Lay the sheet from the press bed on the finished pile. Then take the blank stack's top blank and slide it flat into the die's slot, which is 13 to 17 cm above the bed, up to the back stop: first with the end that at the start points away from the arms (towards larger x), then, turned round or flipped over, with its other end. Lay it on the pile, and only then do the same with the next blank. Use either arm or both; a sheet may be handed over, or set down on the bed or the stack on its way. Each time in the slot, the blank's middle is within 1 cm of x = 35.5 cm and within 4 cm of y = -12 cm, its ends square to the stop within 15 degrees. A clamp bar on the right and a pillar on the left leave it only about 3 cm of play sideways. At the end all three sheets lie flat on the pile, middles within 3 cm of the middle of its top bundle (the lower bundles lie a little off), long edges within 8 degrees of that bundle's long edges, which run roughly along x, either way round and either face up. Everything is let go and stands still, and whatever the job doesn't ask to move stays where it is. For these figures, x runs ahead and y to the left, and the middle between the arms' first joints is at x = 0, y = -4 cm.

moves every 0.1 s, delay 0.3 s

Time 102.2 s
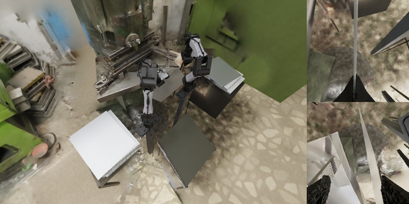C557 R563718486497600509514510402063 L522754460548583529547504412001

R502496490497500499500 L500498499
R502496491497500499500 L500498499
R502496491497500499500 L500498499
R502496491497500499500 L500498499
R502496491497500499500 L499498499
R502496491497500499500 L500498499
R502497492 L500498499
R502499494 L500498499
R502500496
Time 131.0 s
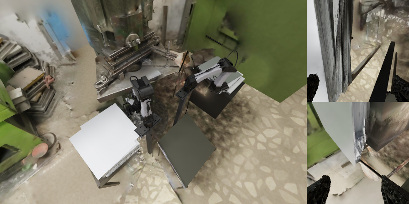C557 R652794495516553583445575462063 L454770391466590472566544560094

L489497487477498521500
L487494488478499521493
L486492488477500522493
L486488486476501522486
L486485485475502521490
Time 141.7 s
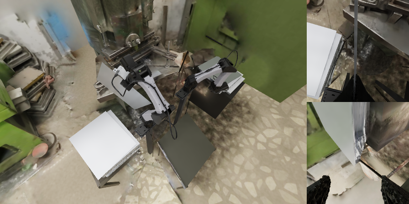C557 R652794495516553583445575462064 L456674394459583538553488584001

L523479536535503488499
L524479538535504488499
L523478542535506487499
L521476545536507487499
L517471552538507486499
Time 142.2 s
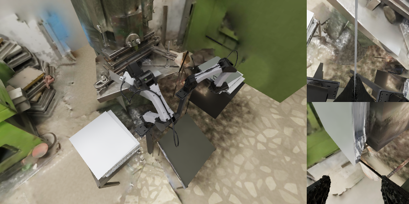C557 R652794495516553583445575462064 L471679395480581555547459578001

L514466557540508487499
L511462561541510488499
L511459562542512489499
L511457562543514489499
L512456561544516489499
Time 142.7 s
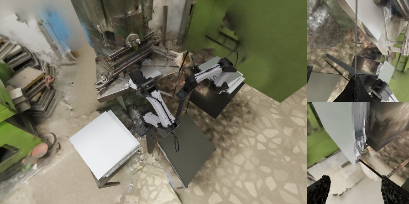C557 R652794495516553583445575462064 L483686400503574567533436569001

L513457558544518489499
L514457554545520490499
L515459550545523491499
L517460545546526493499
L517466541546529494499
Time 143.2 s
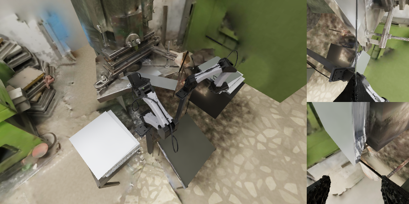C557 R652794495516553583445575462064 L487691412522558578518419555001

L517474539547532495499
L511484537544533495499
L506493536541533495499
L503500534539532496499
L503498526536528498499
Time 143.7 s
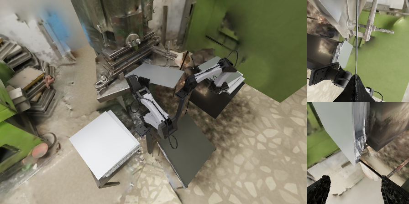C557 R652794495516553583445575462064 L489696424541534584506406535001

L497489522536527501499
L494480517537527503499
L492472513537526505499
L490469510536524507499
L492469505533522509499
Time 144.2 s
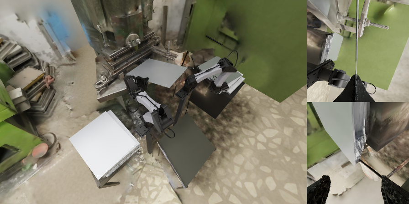C557 R652794495516553583445575462064 L488702434554520582497403525001

L496471500530520510499
L500473496527518511499
L504479493522515511499
L507483490518512511499
L508487490514509510499
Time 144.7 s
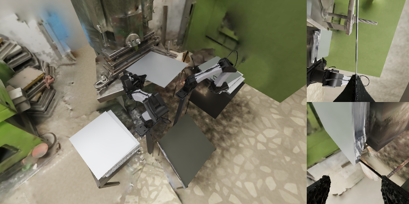C557 R652794495516553583445575462064 L484700439562505578493401511001

L507491491511507508499
L505495493509505507499
L504497495508504506499
L503496495508503506499
L503495496509503507499
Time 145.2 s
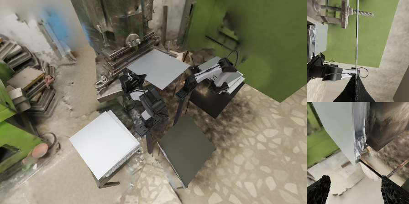C557 R652793495516553583445575462064 L484699438569500572493400506001

L503494496509503507499
L503493496510503507499
L503493496510503507499
L503493496510503507499
L503490496510503508499
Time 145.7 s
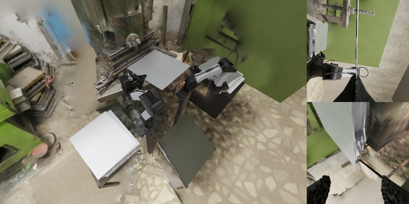C557 R652793495516553583445575462064 L485700438569500572492401507001

L503489496511503508499
L503489496511503508499
L503488496511503509499
L503489496511503509499
L503489496511503508499
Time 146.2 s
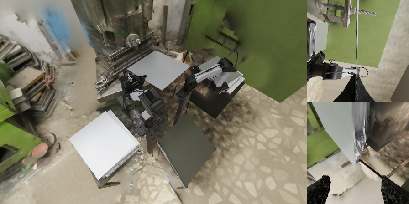C557 R652793495516553583445575462064 L485701438569500572491401509001

L503487496512503509499
L502486496512503509499
L503487496511503509499
L503487496512503509499
L503487496512503509499
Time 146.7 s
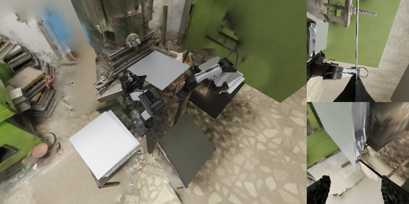C557 R652793495516553583445575462064 L485701438569500572491401509001

L502486496512503509499
L502486496512503509499
L502486496512503509499
L503486496512503509499
L503486496512503509499
